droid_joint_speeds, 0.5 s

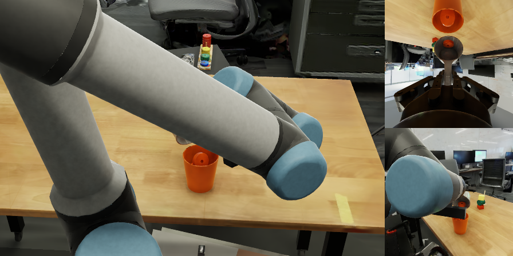R joints -245 -101 140 -85 -22 45, 429 -60 214, 74 62 -27, -64 76 1, 18. Camera -432 -143 757, 81 9 -58, 11 -99 0

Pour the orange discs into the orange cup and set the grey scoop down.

[-0.04, 0.06, -0.03, 0.20, 0.01, -0.22, 1.00]
